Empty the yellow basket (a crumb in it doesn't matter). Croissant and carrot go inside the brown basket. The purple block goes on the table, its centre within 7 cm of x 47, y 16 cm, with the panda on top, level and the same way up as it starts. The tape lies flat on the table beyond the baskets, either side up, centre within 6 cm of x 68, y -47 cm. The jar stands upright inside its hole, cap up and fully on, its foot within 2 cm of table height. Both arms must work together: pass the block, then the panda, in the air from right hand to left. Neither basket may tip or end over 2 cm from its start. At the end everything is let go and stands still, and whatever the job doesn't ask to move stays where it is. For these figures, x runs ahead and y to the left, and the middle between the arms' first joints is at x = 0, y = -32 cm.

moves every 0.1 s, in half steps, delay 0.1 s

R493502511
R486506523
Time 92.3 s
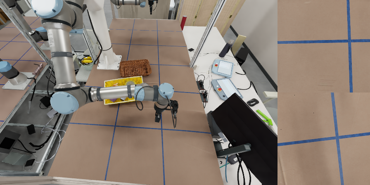C555 R533697339496600503482503402089 L549696750510599506492507401087

R462512557500498500500
R442520588
R417528628498496498500
R395534660498494498500
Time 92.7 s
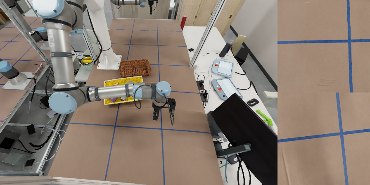C555 R529699345496600503482503402089 L549696750510599506492507401087

R381538681498494496500
R372540694498492496500
R368542700498492496500
R367542704498492498500
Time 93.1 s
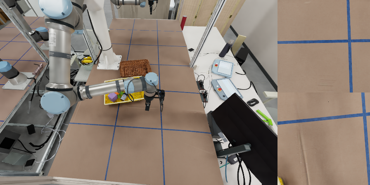C555 R516704365497600502485502401089 L549696750510599506492507401087

R365542706500494498500
R365540706500494498500
R365540706500494498460
R363540707500494496460
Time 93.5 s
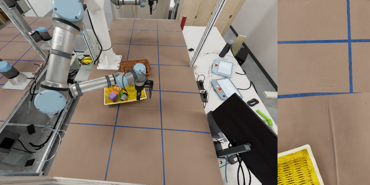C555 R500709390498600501488501401089 L549696750510599506492507401087

R370540696500494496460
R375538688500494496490
R392532664500494498475
R404528641500496498490
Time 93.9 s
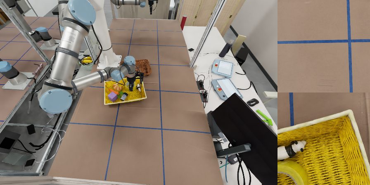C555 R484714413499600500490500400054 L549696750510599506492507401087

R428520608
R446514580
R466508553
R480504532
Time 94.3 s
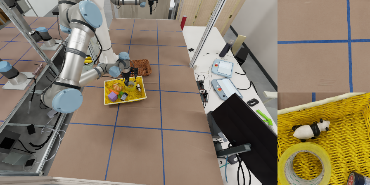C555 R475717427500600500492500400049 L549696750510599506492507401087

R489502519
R495500510
R498500506
R500498504
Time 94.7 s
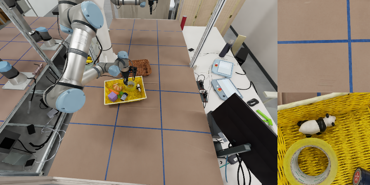C555 R473718430500600500492500400049 L549696750510599506492507401087

hold
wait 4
R506512498
R514524495
R529556488
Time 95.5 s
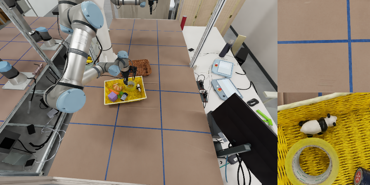C555 R473718431500600500492500400049 L549696750510599506492507401087

R543582483
R543604485
R537618485
R525612490
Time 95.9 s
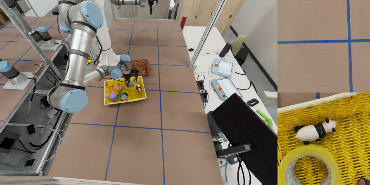C555 R477726429500600500492500400049 L549696750510599506492507401087

R516604493
R508582495
R502566498
R500544498
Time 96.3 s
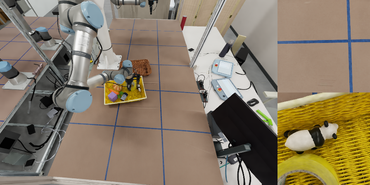C555 R480738428500600500492500400049 L549696750510599506492507401087

R500528498
R500516498500498500460
R500508498500498500460
R500504500500498500460
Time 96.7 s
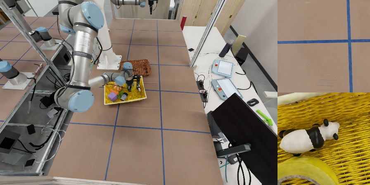C555 R480742428500600500492500400049 L549696750510599506492507401087

hold
R498502500500500500467
R498502498500500500478
R498502498500500500478
